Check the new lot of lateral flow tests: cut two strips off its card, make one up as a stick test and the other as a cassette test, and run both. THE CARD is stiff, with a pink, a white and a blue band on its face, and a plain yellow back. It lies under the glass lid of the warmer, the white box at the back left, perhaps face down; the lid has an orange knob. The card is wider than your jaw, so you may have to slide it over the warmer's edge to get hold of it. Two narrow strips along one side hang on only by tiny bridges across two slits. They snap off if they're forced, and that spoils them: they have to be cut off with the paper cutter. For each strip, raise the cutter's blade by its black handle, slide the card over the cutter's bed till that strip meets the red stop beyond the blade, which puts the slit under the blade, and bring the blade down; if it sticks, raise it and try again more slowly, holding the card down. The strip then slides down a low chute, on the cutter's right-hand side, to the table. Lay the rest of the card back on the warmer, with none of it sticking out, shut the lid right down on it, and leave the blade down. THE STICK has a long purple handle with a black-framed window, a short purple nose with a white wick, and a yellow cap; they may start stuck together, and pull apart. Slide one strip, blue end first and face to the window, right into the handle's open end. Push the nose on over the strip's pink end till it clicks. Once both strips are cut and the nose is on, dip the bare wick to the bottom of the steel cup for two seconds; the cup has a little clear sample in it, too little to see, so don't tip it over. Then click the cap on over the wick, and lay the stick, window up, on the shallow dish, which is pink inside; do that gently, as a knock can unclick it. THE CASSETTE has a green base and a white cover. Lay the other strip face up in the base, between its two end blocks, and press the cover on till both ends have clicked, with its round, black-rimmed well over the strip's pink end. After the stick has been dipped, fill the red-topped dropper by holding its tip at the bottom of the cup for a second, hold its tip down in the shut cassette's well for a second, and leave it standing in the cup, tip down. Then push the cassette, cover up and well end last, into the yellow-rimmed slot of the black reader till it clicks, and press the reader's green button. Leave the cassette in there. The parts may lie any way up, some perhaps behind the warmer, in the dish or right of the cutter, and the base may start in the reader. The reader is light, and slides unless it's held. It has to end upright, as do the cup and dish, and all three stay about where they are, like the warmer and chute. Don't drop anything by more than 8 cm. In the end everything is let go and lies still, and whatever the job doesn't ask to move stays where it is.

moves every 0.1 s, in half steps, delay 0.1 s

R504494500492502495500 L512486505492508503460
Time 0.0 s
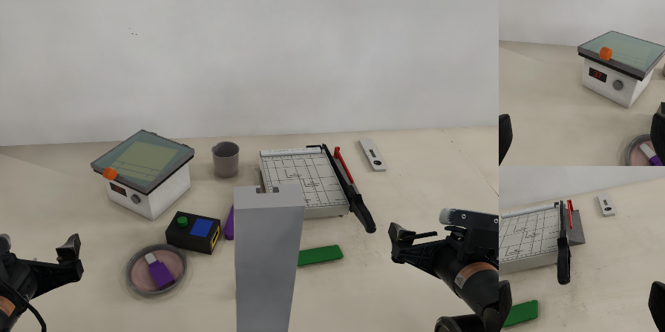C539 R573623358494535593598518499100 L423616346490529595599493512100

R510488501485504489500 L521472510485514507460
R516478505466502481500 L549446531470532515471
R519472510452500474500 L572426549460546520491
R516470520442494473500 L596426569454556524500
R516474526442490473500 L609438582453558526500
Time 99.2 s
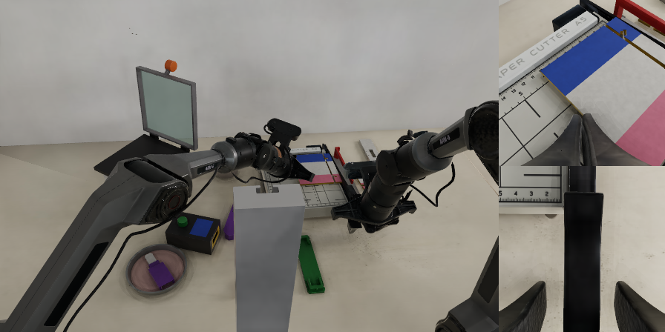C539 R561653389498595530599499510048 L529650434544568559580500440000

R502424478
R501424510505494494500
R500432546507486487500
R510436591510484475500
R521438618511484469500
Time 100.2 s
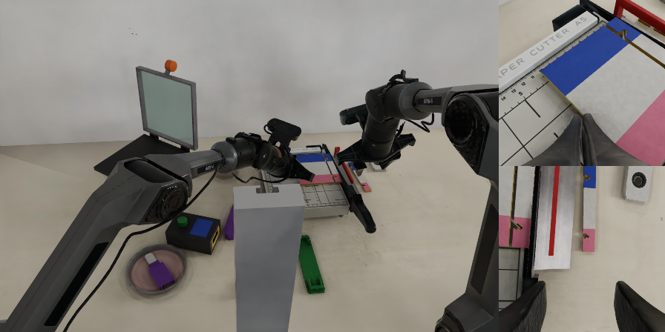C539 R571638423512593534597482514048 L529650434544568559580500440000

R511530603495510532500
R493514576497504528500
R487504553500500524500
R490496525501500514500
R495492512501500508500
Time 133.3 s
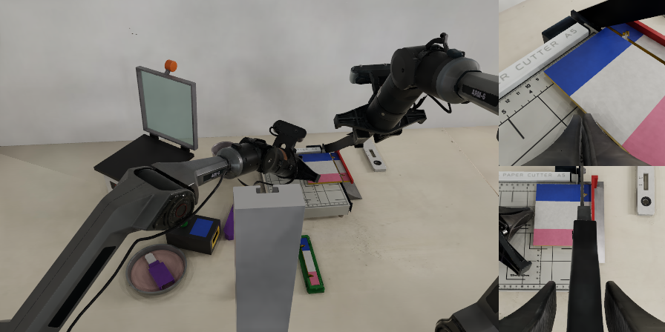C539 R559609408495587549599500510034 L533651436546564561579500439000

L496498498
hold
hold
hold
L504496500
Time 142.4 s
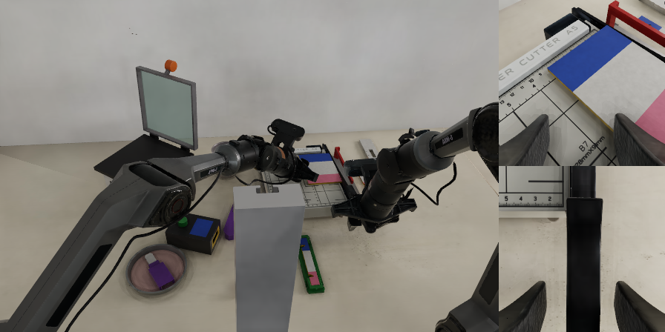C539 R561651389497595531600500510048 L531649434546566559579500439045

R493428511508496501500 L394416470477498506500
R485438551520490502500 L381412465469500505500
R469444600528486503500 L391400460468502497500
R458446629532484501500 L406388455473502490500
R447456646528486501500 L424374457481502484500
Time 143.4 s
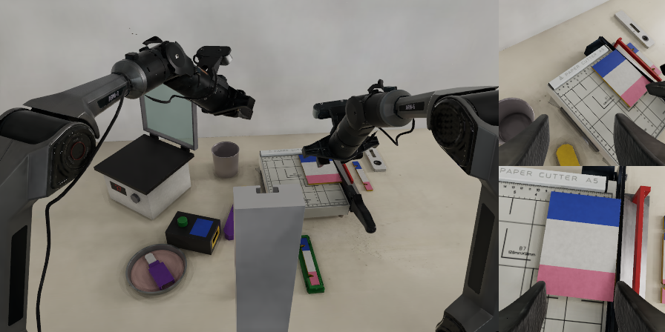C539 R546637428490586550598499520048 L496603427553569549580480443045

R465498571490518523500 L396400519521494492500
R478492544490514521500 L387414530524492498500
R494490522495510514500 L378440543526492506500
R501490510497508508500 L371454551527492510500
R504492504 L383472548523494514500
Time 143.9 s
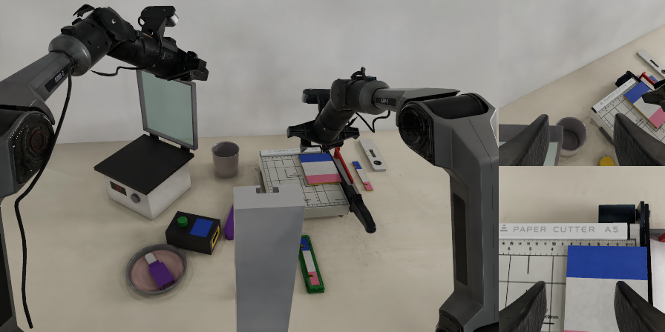C539 R539638440484587547599511512048 L472586435551559563583486446045

R504492502 L396488543519494516500
R504492502 L429500530513496513500
R504490502 L454508520507498509500
R504492502 L479504512
R504490502 L493502507
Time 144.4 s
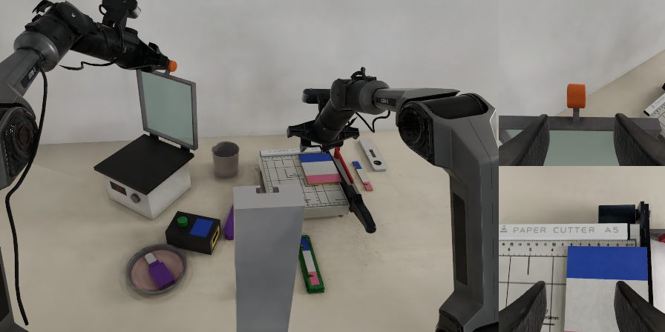C539 R539638440484587547599512512048 L454584442543555571586500449045

R504492502 L500498504
R504490502
R504490502
R504490502
R504490502
R504490502
R504492502
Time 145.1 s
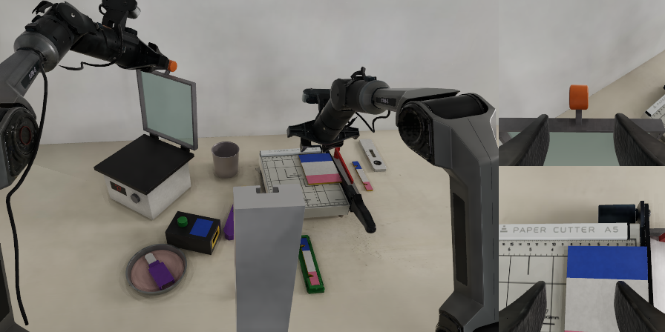C539 R539638440484587546599512512048 L454583442543555572586500448045

R504492502
R502494502
R502494502
R500496502
R500496502
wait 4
R499504516500500500540
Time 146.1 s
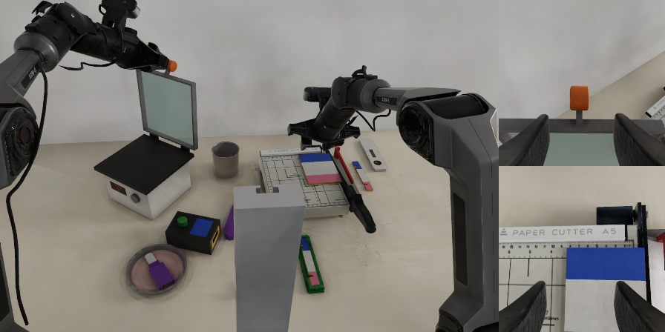C539 R540637440484587547599512511048 L454583442543555572586500449045

R497512532500500500540
R494530564500500500534
R492544588498500500515
R494556572498500500505
R498560546
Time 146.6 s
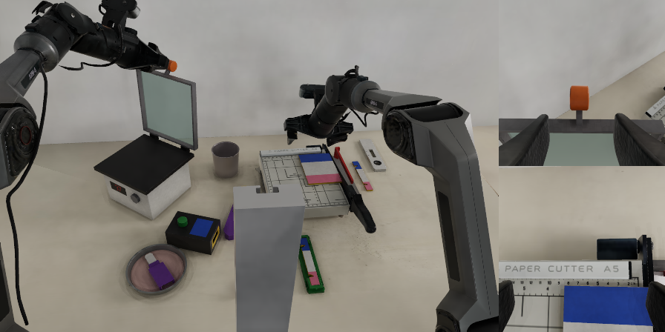C539 R538641452484587547599513510096 L454583442543555572586500449045

R500550518
R499536510
R499516506
R499504508
R498504498
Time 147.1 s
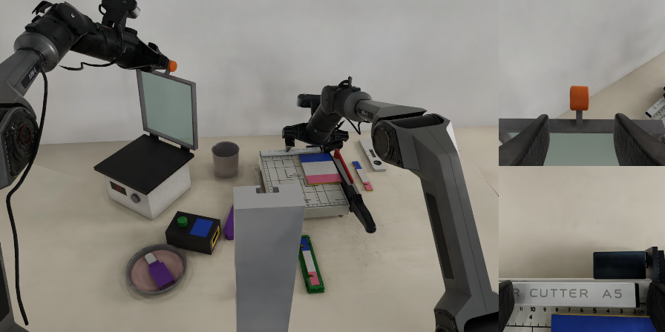C539 R538649455484588546599513509096 L454583442543555572586500449045

R497506492
R496508482
R493510471
R485510461
R480510452
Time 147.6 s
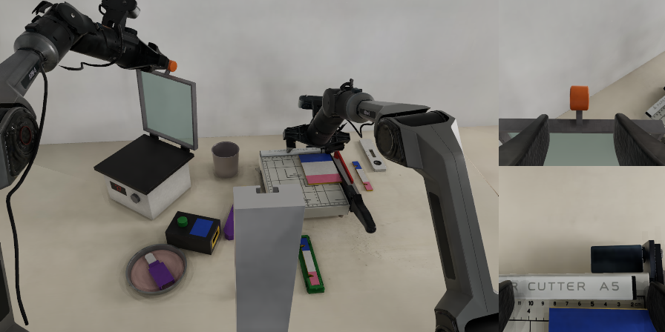C539 R539649453484587547599513509096 L454583442543555572586500449045

R473512445
R471514443
R471516441
R473516441
R473518439
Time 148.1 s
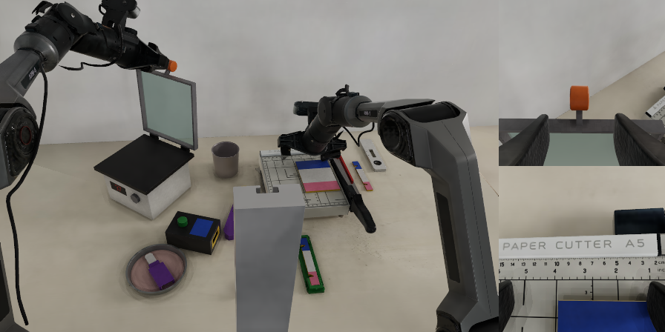C539 R534648444483586548599514510096 L454583442543555572586500449045

R476518438
R476520438494500497500
R476520436494498497500
R482520450494498497500
R489522463494498497500
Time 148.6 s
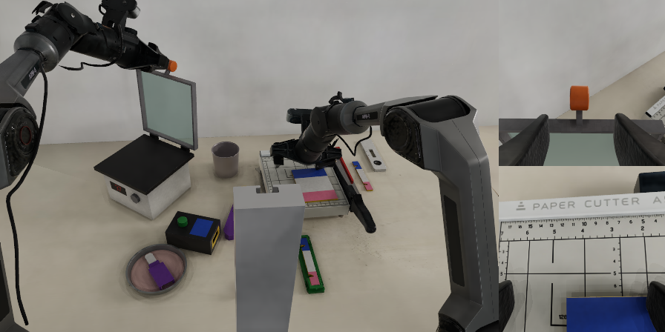C539 R529648434483586549599514510096 L454583442543555572586500449045

R494508477494500497500
R497494484494500495500
R510480459485498489500
R524464436480496482500
R531462422478496478500
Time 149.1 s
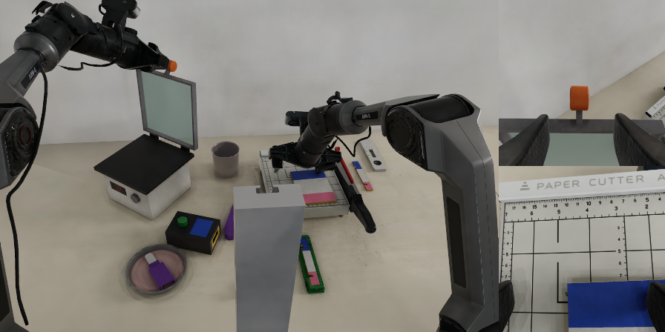C539 R530647430486589544599512508096 L454583442543555572586500449045

R536470417478496478500
R528488430482496480500
R523498446485496485500
R513502469491498489500
R508502483497498494500
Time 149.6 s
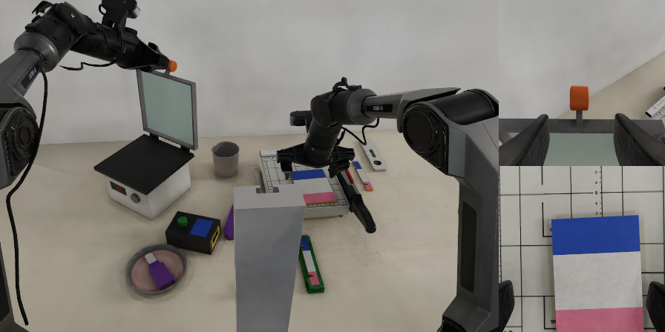C539 R535641418495594533600502508096 L454583442543555572586500449045

R503500490
R501500494
R501500494
R501500494
R501500494
R501500494
R501500494
R500500496
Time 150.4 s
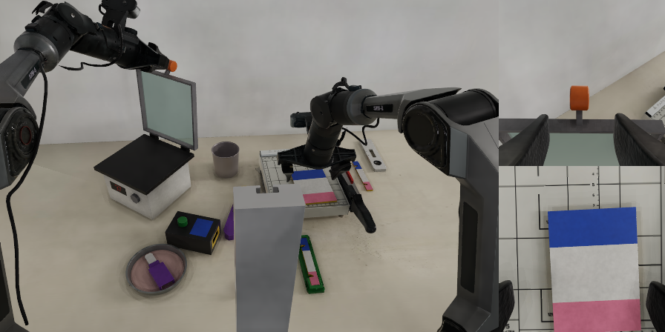C539 R535641417496595532600501508096 L454583442543555572586500449045

hold
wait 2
R504508504500498500500
R507518511500496500500
R512538521500492500500
R517558530500490500500
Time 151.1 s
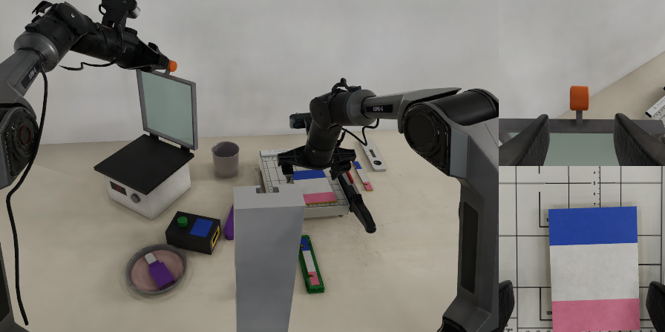C539 R535642417497595532599500510096 L454583442543555572586500449045

R514560523498494500500
R507554513
R501532506
R500518504
R492512503
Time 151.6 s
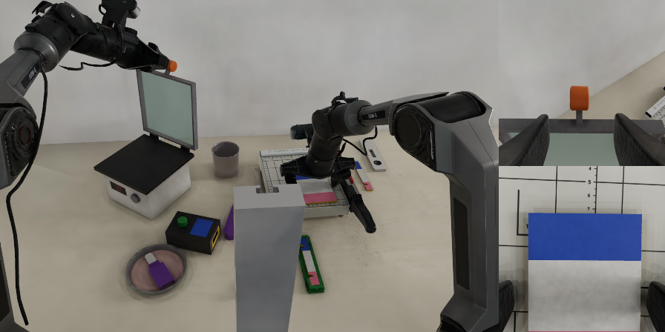C539 R537650419497595531599499514096 L454583442543555572586500449045

R484510501
R468510499
R452510498
R454510500
R462512499
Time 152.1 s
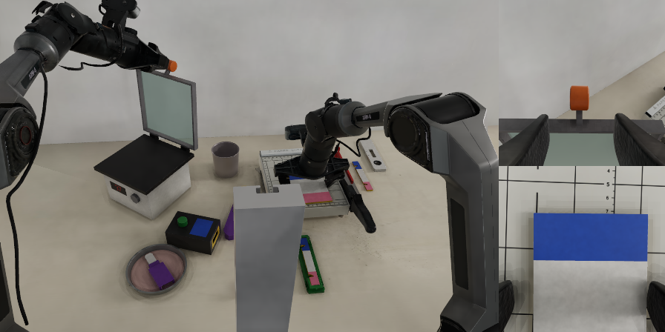C539 R533650419496595532599500513096 L454583442543555572586500449045

R480512498
R492510499
R502478498
R506446499
R496426498502496504500
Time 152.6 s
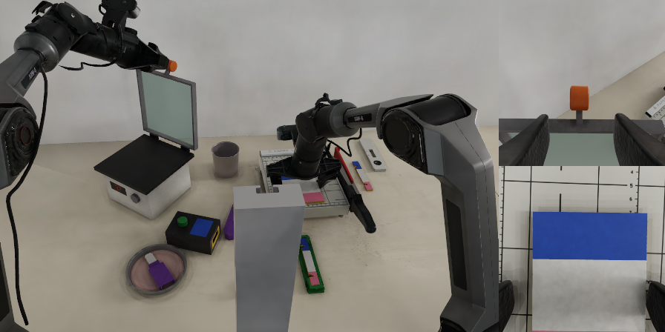C539 R530649419497595531599499513096 L454583442543555572586500449045

R482414496505492512500
R433450486515480532500
R394484476524472546500
R398502479542478548500
R417500484554488545500
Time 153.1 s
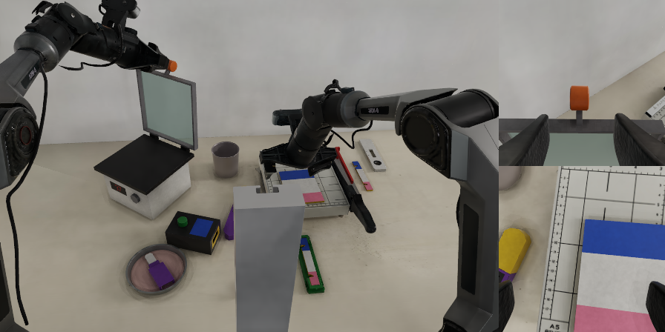C539 R520640415478590538596514524096 L454583442543555572586500449045

R490492495564508522500
R552488503568526502500
R592490502556536483500
R608490500545538472500
R587492498528528474500
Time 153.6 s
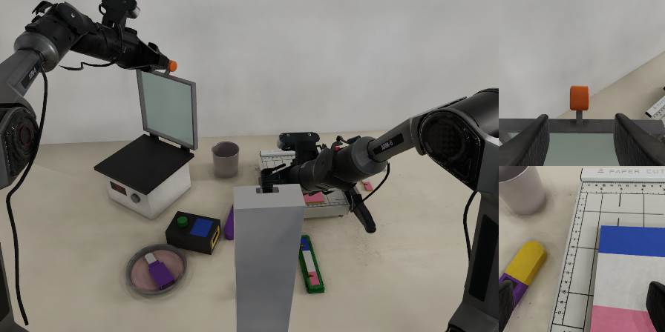C539 R522641411475567570597512523096 L454583442543555572586500449045

R564492498518520482500
R536494501511510489500
R518496502507506495500
R510496503
R506496505
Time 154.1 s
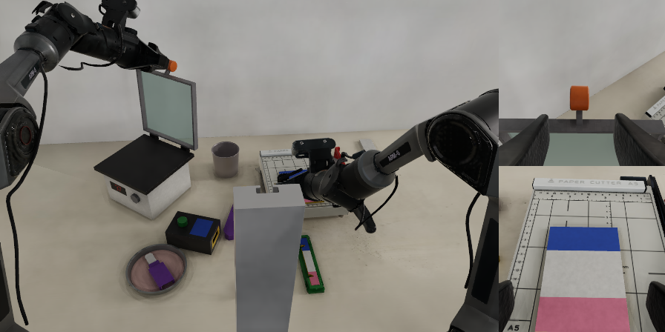C539 R532640410488561578599501514096 L454583442543555572586500449045

R506498505
R506498505
R506498505
R506498503
R506498503
R504498502
R504500502
R504500502
R504498502
R504498502
R504498502
R504500502
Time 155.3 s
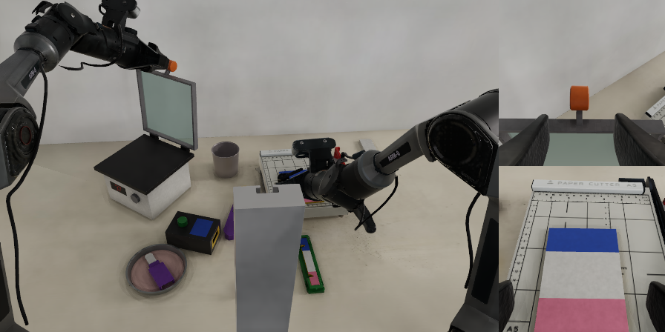C539 R532640411489561578599501513096 L454583442543555572586500449045

R504500502
R504500502
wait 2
R499520506
R497542508
R495558508
R493562505
R496546502
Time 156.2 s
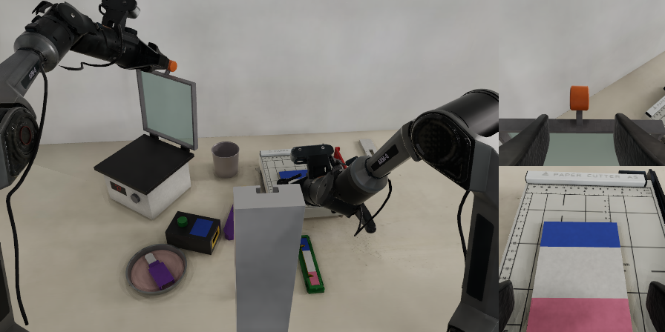C539 R532646412490561579599500512096 L454583442543555572586500449045

R496532500
R498518500
R498512500
R498508498
R498508498
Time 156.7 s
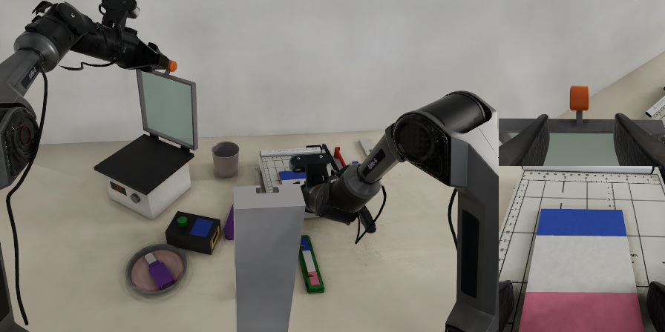C539 R532650412490560579599500512096 L454583442543555572586500449045

R498508498
R498508498
R498508498
R498508498
R498506498
R500506498
R500504498
R500504498
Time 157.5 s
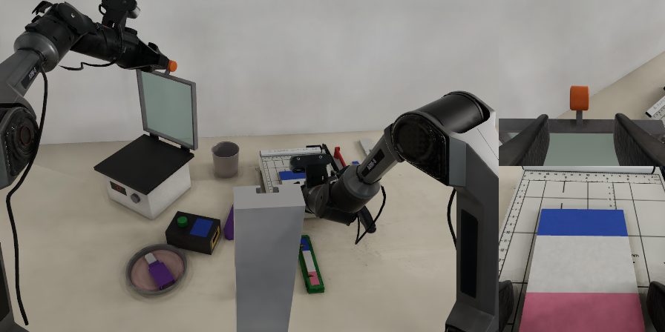C539 R532650412490560579599500513096 L454583442543555572586500449045

R500504498
R500504498
R500504498
R500504498
R500504498
R500504498
R500504498
R500504498
R500504498
R500504498
R500504498
R500504498
hold
R500504498498500500495
R500504498498500500495
R500502498498500500490
R502502498498500500490
R502504498498500500490
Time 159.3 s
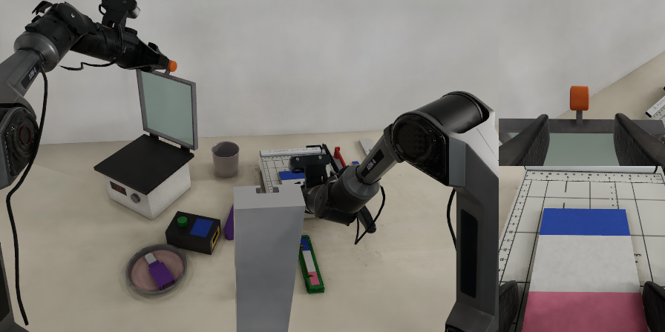C539 R531650412489560579599501513087 L454583442543555572586500449045

R502504498498500500490
R502502498498500498490
R504504498498500498495
R502504498498500498495
R502502498498500498495
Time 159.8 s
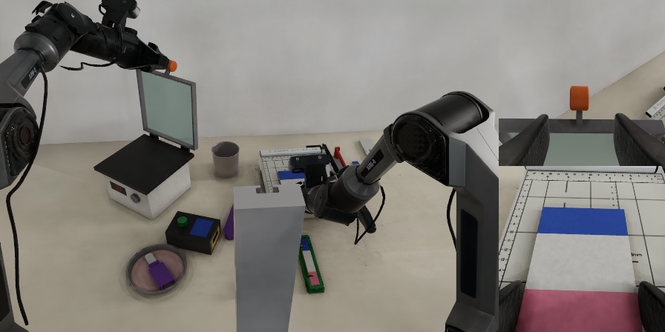C539 R531650412489560579599501513082 L454583442543555572586500449045

R502502498498500500505
R504504498
R502504498
R502502498
R502502498
R502504498
R504504498
R504504498
R504502498
R502502498
R502504498
R502504498
R504504498
R502502498
R502502498
R504504498
R504504498
R502502498
R502504498
R502502498
R502502498
R502504498
R502504498
R502502498
R504488498
R504472498
R504440498
R504408500
R499414506
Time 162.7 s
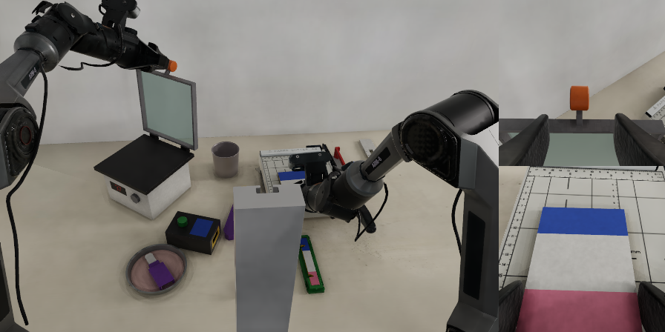C539 R531646410489564576599500514082 L454583442543555572586500449045

R495432512508502505500
R459414504509490517500
R424380495509478531500
R395354484511466535500
R382348475511458533500
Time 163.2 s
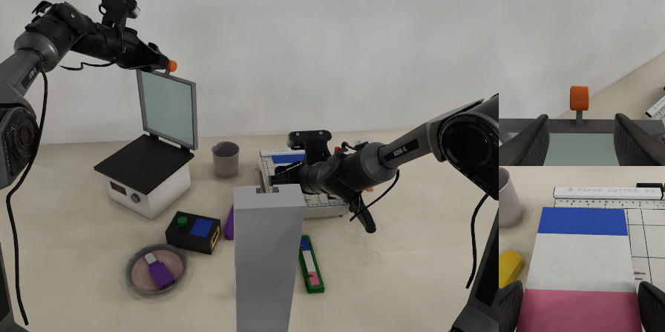C539 R525633409479562576598509519082 L454583442543555572586500449045

R375358463512450525500
R369368456513444517500
R357390455512438505500
R349408456512436497500
R342446472513438487500
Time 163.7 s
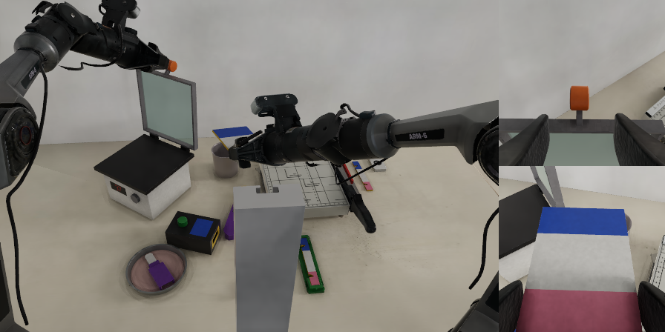C539 R498611402445555563582519554082 L454583442543555572586500449045

R339482485514442479500
R344516512514450477500
R353532531514458479500
R364542556513470485500
R375546571515478491500
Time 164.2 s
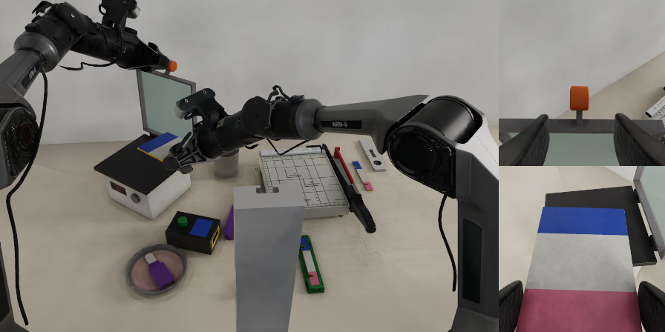C539 R463618403433562541555505583082 L454583442543555572586500449045

R399538577512486499500
R419526579510492505500
R446504563509498509500
R467486553509500511500
R487472537507502509500
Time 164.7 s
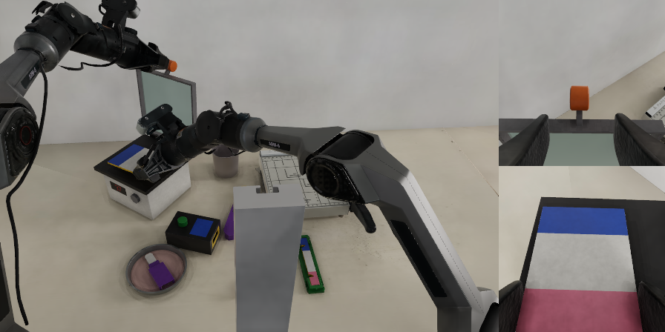C539 R447631414431563537549502587082 L454583442543555572586500449045

R496464524507502507500
R499458516507502507500
R499458512507502507500
R499460512507502507500
R499460512505502507500
R499458512505502507500
R499460512507502509500
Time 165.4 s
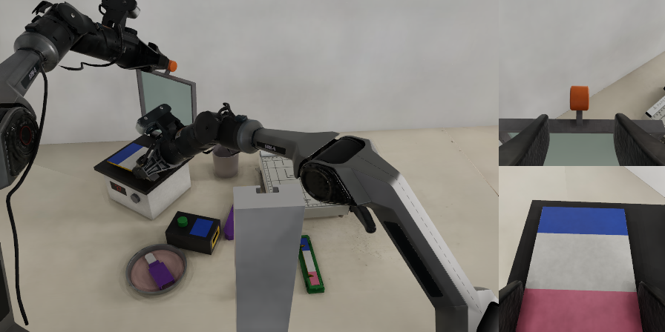C539 R446631417431562537549502587082 L454583442543555572586500449045

R499462512507502509500
R499462512507502507500
R499458514507502509500
R499458514507502509500
R499458514507502509500
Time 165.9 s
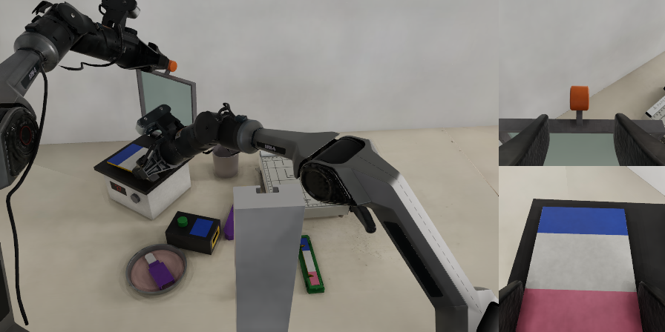C539 R446632417431562537549502587082 L454583442543555572586500449045

R499458514505504509500
R499458514505504509500
R499458514505504509500
R499458514507502509500
R499458514507502509500
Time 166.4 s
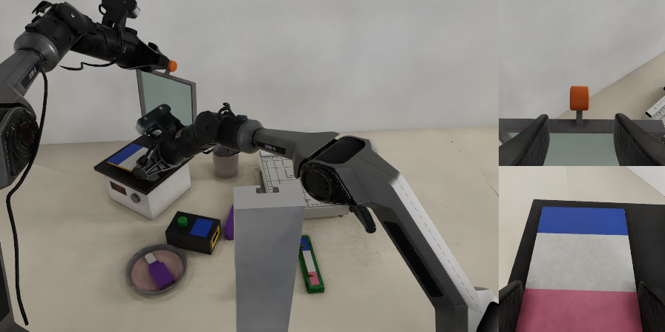C539 R446632417431562537548502587082 L454583442543555572586500449045

R499460514507504507500
R499460514505504509500
R499460514505504509500
R499458512507502509500
R499460514507502507500
R499460514507502509500
R499458514505504509500
R499458514505504509500
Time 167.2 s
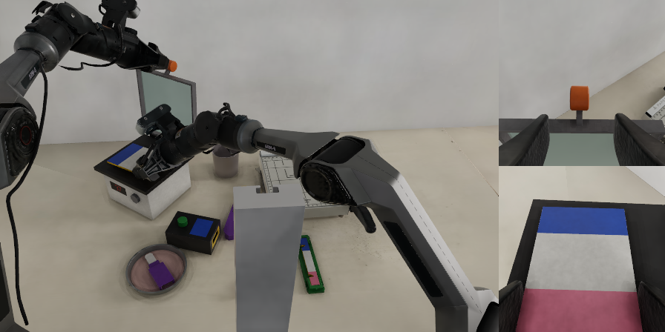C539 R446632417431562537549501587082 L454583442543555572586500449045

R499460512505504509500
R499460512507502507500
R499460514507502507500
R499460514507502507500
R499460512505502509500
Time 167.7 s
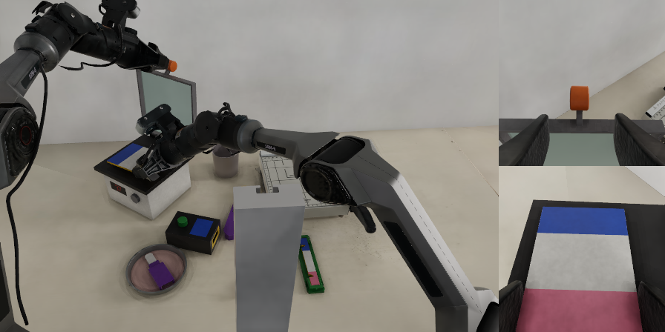C539 R446631417431562537549502587082 L454583442543555572586500449045

R499460512505502509500
R499460512507502507500
R499460512507502507500
R499462512505504507500
R499460512505504507500
